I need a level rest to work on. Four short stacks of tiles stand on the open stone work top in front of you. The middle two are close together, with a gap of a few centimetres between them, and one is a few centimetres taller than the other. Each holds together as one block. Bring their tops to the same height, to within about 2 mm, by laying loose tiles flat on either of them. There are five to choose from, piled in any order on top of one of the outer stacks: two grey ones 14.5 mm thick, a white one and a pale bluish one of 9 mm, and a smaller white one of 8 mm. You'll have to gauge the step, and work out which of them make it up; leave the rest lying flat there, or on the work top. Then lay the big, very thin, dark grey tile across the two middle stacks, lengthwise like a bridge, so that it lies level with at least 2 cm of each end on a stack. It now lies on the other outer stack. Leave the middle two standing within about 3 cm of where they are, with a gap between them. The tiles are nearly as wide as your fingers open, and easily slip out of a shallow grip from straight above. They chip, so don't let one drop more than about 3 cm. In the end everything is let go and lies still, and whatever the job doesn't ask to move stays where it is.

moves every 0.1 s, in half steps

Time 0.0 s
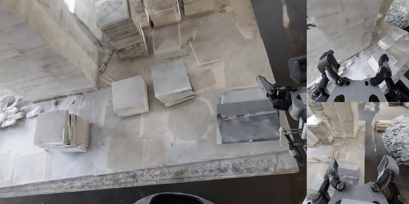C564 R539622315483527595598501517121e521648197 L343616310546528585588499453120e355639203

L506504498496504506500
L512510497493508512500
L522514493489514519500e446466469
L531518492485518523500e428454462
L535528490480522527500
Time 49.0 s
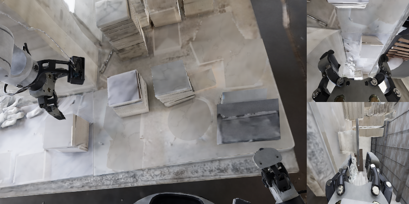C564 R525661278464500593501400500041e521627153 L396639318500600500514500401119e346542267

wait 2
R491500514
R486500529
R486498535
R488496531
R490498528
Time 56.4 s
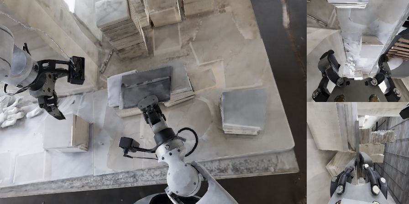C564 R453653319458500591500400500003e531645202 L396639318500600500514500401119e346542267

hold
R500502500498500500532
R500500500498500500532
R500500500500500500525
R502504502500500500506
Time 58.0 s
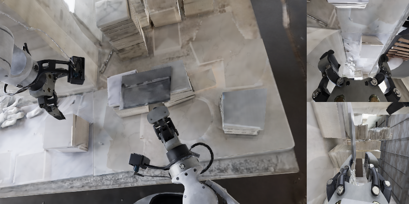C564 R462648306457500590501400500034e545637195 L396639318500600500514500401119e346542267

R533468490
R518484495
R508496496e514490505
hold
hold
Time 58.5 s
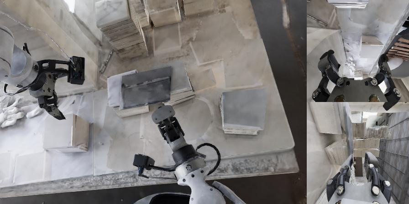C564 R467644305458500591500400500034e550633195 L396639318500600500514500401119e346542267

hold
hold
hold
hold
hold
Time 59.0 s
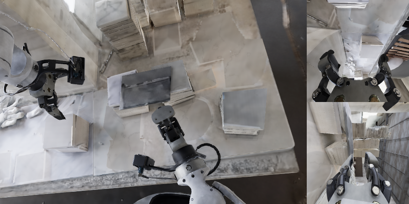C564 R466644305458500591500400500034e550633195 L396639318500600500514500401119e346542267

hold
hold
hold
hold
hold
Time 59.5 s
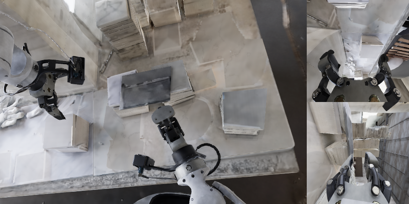C564 R466644305458500591500400500034e550633195 L396639318500600500514500401119e346542267

hold
hold
hold
hold
hold
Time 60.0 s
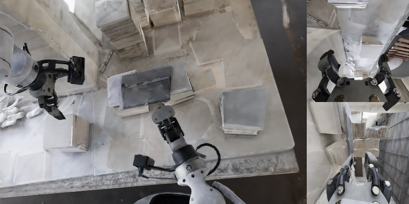C564 R466644305458500591500400500034e550633195 L396639318500600500514500401119e346542267

done
